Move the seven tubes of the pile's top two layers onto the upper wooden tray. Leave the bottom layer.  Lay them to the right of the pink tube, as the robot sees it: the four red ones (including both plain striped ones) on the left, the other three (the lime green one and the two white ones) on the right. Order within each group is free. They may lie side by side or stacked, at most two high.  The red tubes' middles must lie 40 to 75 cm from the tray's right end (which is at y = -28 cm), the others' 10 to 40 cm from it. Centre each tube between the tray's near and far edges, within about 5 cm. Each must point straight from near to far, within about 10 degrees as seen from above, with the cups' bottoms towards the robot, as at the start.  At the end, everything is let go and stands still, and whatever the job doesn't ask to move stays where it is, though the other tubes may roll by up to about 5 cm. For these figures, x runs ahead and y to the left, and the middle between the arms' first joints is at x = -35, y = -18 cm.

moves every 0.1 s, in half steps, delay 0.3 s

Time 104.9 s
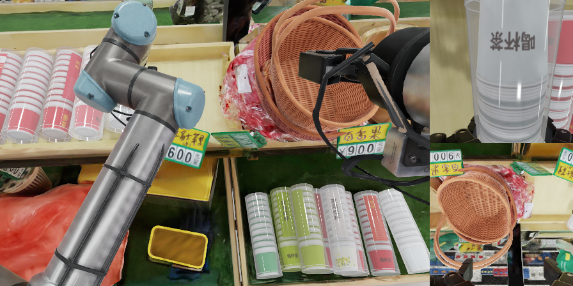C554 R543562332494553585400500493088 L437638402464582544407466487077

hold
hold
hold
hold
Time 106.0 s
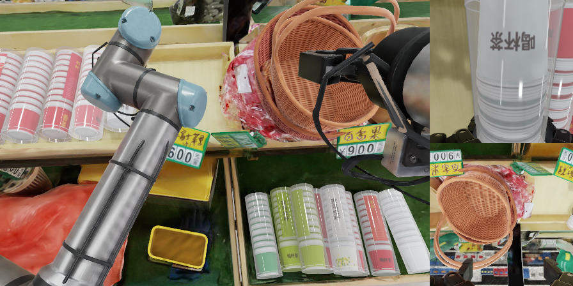C554 R543562332494553585400500493088 L435641405459580543409460487077

L488536499501498514490
L492526499501498510490
L494516497499500508490
L498506498500500504514
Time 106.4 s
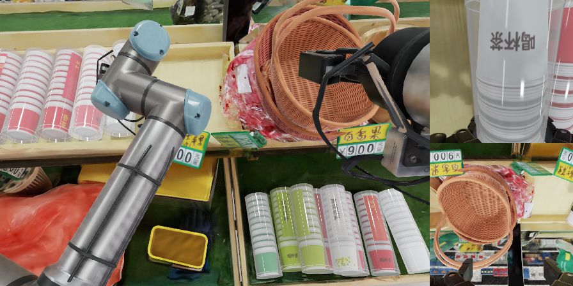C554 R543562332494553585400500493088 L432647405452577542413453486077

L500502498500500502512
L500502498500500500512
L500502498500500500512
L500500498500500500509
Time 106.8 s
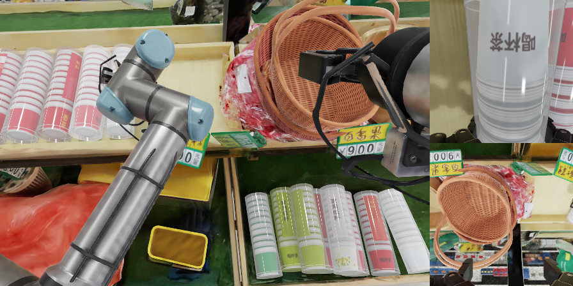C554 R543562332494553585400500493088 L432649405450576542414451486077

hold
hold
hold
hold
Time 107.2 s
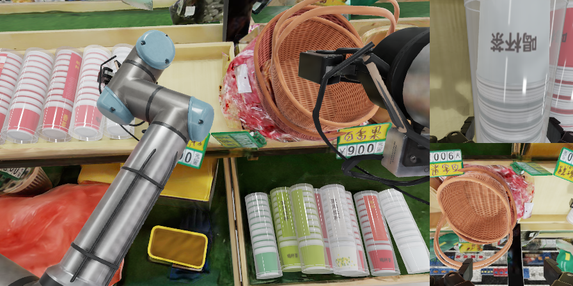C554 R543562332494553585400500493088 L432649405450576542414451485088

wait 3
L512484497
L523468494
L537440489
L549420487
L561408466501502488500
L568398442500504478500
L572398418501506464500
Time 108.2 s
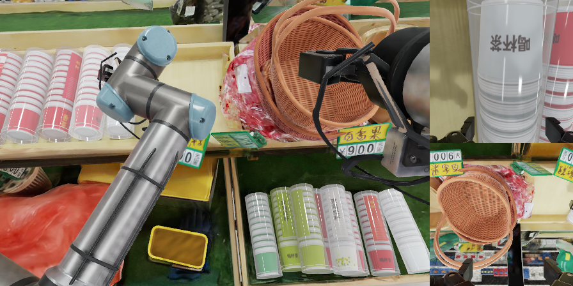C554 R543562332494553585400500493088 L434645404450576542414451485088

L572396398502508454500
L569398386503510448500
L569402380503510446500
L563410385505510448500
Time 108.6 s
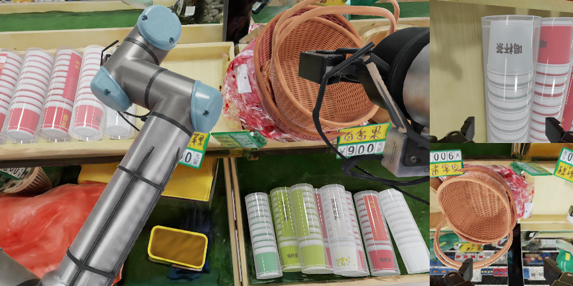C554 R543562332494553585400500493088 L441634398456579543410458487088

L558418391505508450500
L542442420503506464500
L529462448502504476500
L517480471501504486500
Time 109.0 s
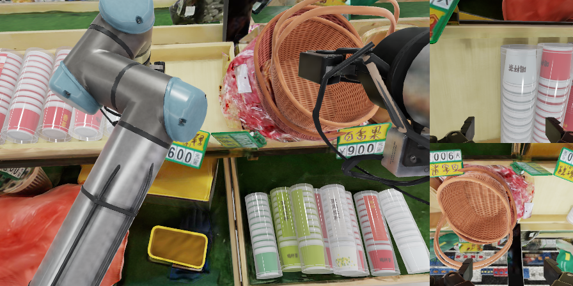C554 R543562332494553585400500493088 L450622384476586545403478490088

L509490487501502494500
L505496494
hold
hold
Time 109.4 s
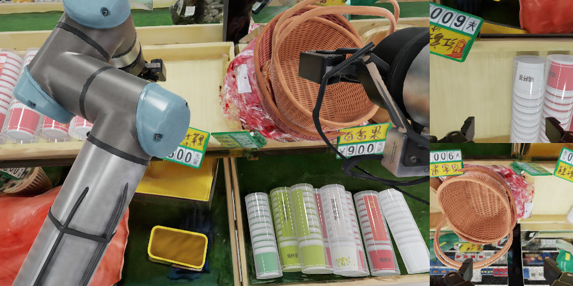C554 R543562332494553585400500493088 L453616376487588546401490491088

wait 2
L513506493498500498500
L543524470499502494500
L583550433495502487500
L621582389494502481500
L649616347490502477500
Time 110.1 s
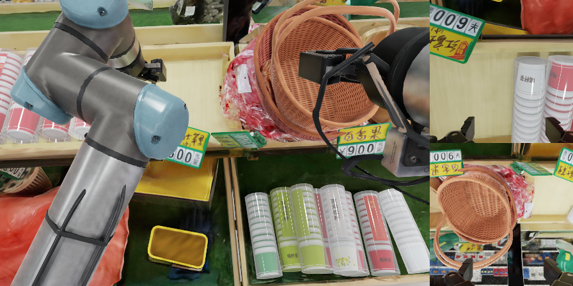C554 R543562332494553585400500493088 L454616376488588546401491492088

L621598369492502481500
L623620347490502479500
L614634332488502481500
L605648321486502481500
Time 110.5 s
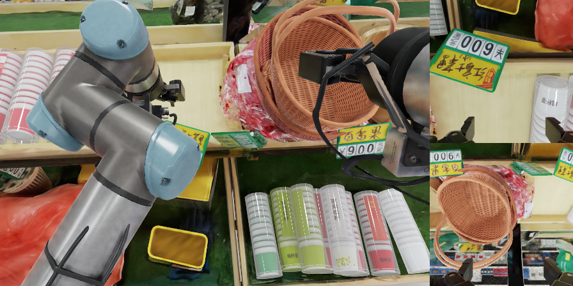C554 R543562332494553585400500493088 L469627362496590544400499493088

L590646328488502483500
L565620359489502485500
L541584405493500489500
L521550444495500493500
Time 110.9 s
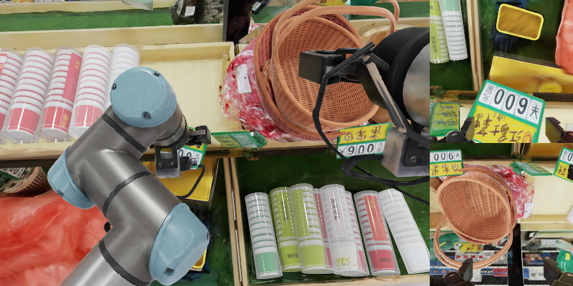C554 R543562332494553585400500493088 L483642342503592539400506494088

L511526471
L505512486
L503506494
hold
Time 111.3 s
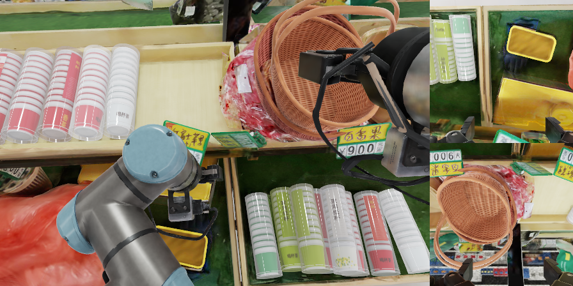C554 R543562332494553585400500493088 L487651331507593537401510494088

hold
hold
hold
hold
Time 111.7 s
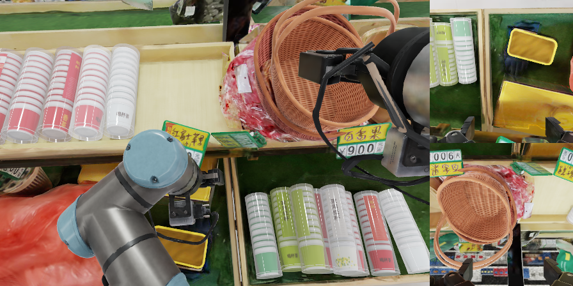C554 R543562332494553585400500493088 L488653330508593536401511494088

L515504507
L556522521500502502500
L617552541500502504500
L689588560497502506500
L757634568497504508500
L718616554497504508500
L753654546497504508500
L686618529497502506500
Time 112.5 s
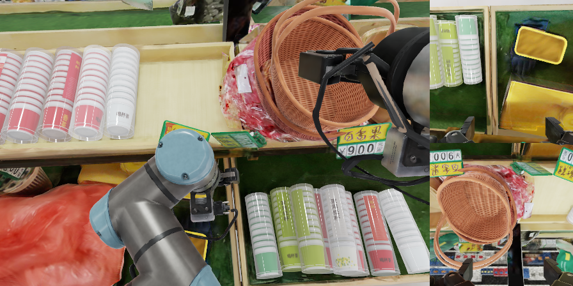C554 R543562332494553585400500493088 L503660335506593535401509495088

L725660519497504508500
L670624512499502506500
L707668501499504508500
L657632497
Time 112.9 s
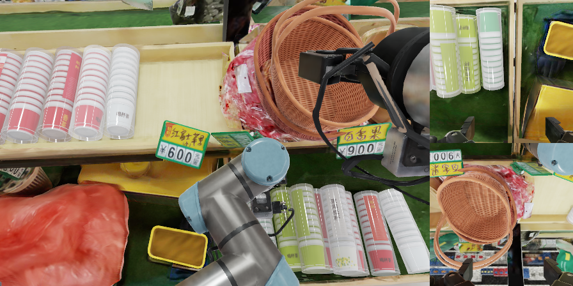C554 R543562332494553585400500493088 L528674340504594534400506496088

L684668485499504506500
L691688474499504506500
L653656476
L641654471501502506500
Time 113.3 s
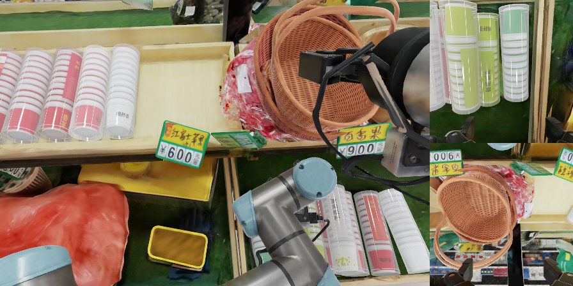C554 R543562332494553585400500493088 L550692341502594533400503497088

L607622474
L574586481
L545556488
L525530494
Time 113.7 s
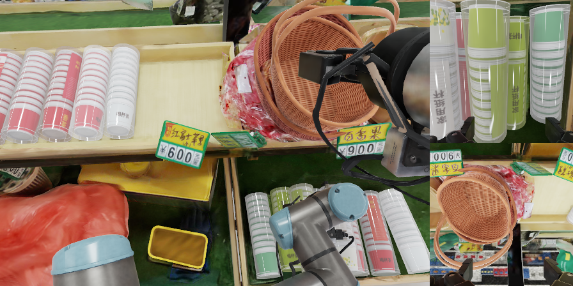C554 R543562332494553585400500493088 L570711338500594533400501499088

L512516497
L506508499
L504504500
hold
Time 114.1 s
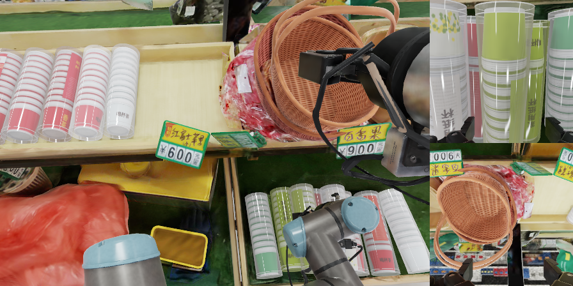C554 R543562332494553585400500493088 L577719336499594534400500499088

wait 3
L502512500
L502524500498500500500
L502536500
L502544500
L500550502
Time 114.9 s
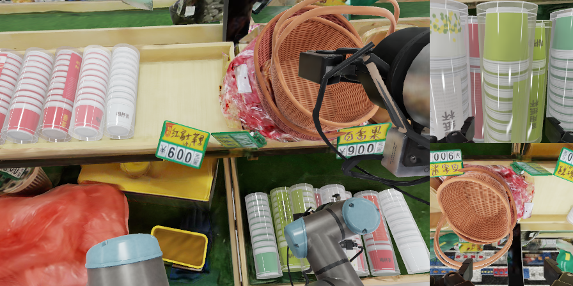C554 R543562332494553585400500493088 L577720336499594534400500499088

L500550502496500500500
L498542502
L498542502
L498544502
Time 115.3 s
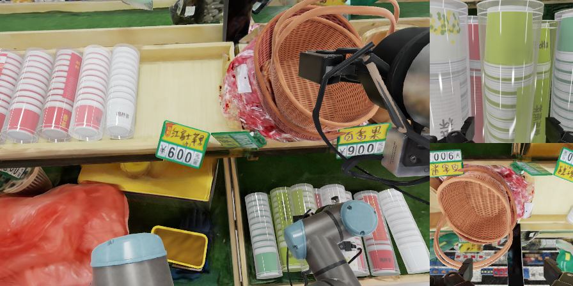C554 R543562332494553585400500493088 L578725336500594533400500499088

L498546502
L498550502
L496544502
L496544502
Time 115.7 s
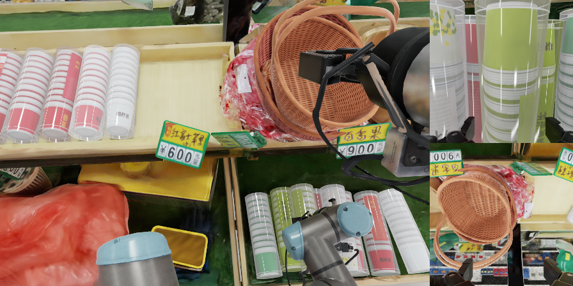C554 R543562332494553585400500493088 L578731336500595532400500499088

L496546502
L496540502
L496530502
L496520500
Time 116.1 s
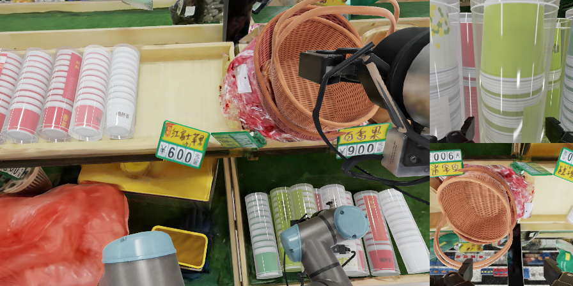C554 R543562332494553585400500493088 L578735336500595532400500499088

L496510500500500502460
L496504500500500502460
L496480500500500500460
L496460500
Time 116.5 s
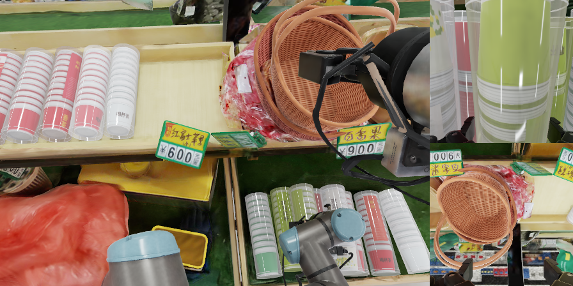C554 R543562332494553585400500493088 L578739336500595532400500499088

L487426493500500500460
L479394488500500498460
L456368474500498498460
L433354460500498496460
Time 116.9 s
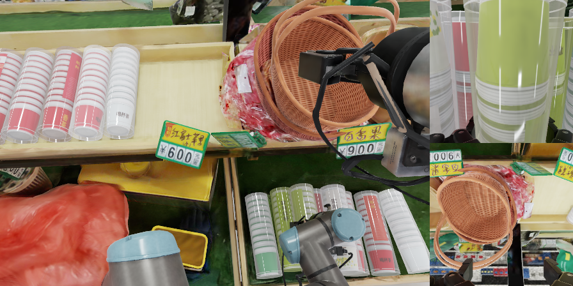C554 R543562332494553585400500493088 L578738336499595532400500499079

L414346450501498494490
L426382457
L416382454501498494490
L408380451501498494490
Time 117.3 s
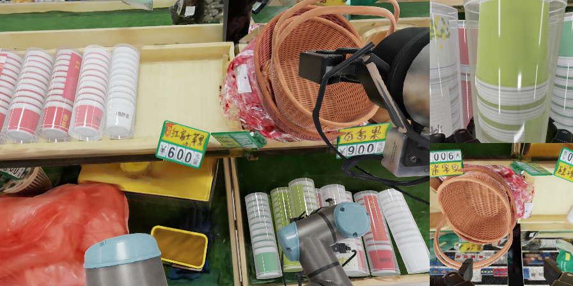C554 R543562332494553585400500493088 L574724334500595532400500498078

L396370448503498492490
L416396458503498494490
L408392457503498492490
L402388457503498492490
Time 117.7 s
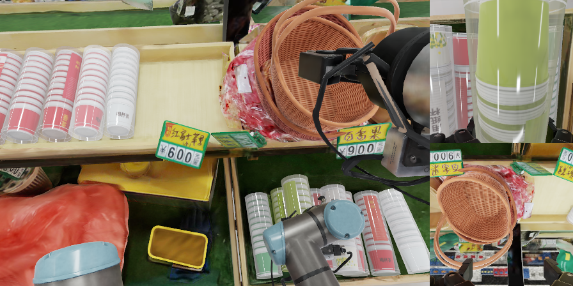C554 R543562332494553585400500493088 L564709328502595532400503498078

L388376453503498490490
L409400463503498492490
L403394463503498492490
L397388464505498490490
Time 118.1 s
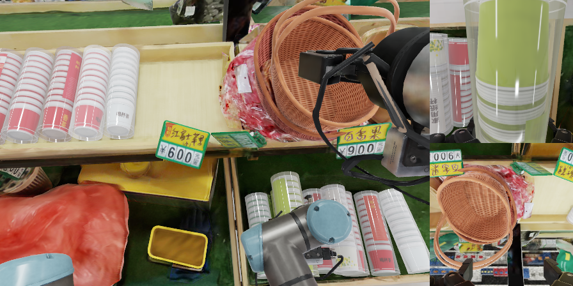C554 R543562332494553585400500493088 L553695323504594533400506497078

L385376461505498488490
L406400469505500490490
L400396471505500490490
L394392470505500488490
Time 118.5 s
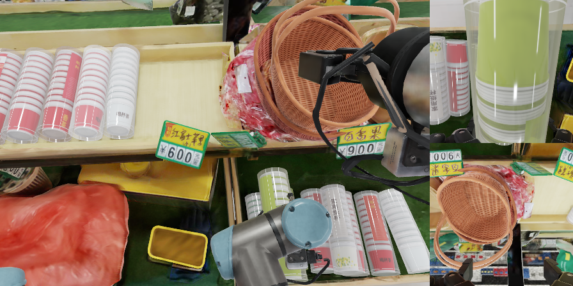C554 R543562332494553585400500493088 L541682319508593535401510496078

L380380471507500487490
L368368472507500485490
L395396480507498489490
L391394482507500487490
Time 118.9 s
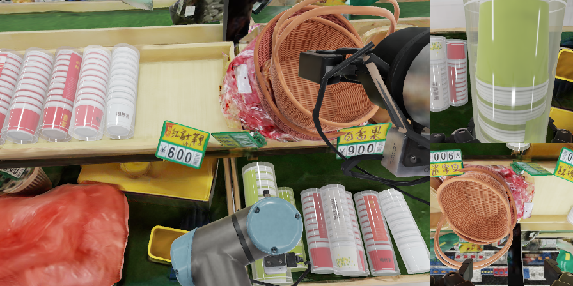C554 R543562332494553585400500493088 L529668315512592537401514496078

L387390485509500487490
L377378488510500483490
L400402493509500487490
L394396494509500485490
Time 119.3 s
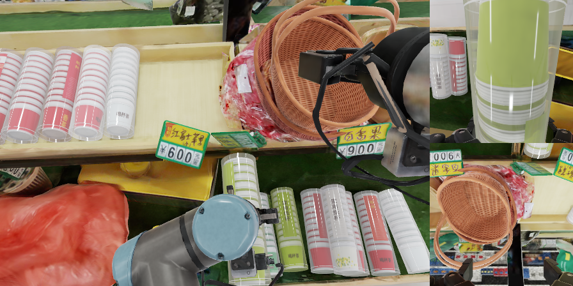C554 R543562332494553585400500493088 L514653312517590540402520497078

L396398496509500485490
L390394500512500483490
L412418500509500487490
L438442500507500491490
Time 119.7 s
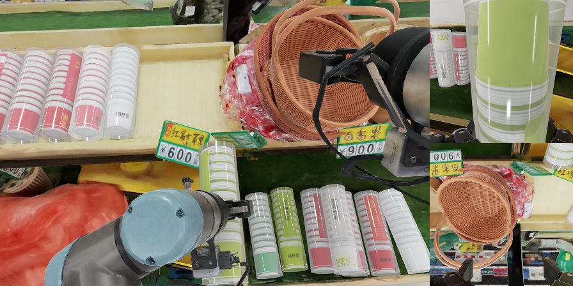C554 R543562332494553585400500493088 L503642311522588543403526497078

L464466499503500494490
L480482498
L490492499
L494496499
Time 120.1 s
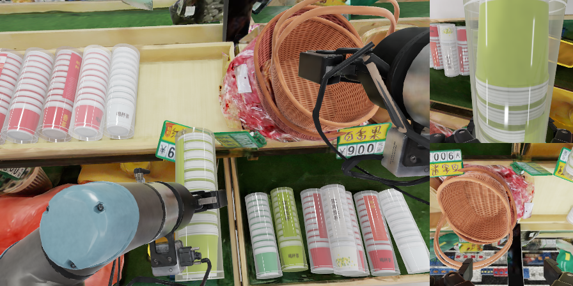C554 R543562332494553585400500493088 L492632311527584546405531499078

L496498500
L496498500
L496498500
L496498500
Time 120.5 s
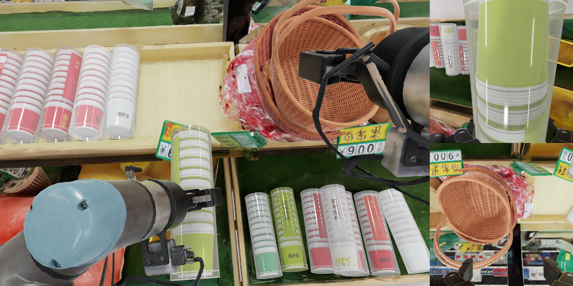C554 R543562332494553585400500493088 L491630311528584546405532499078

hold
hold
hold
hold
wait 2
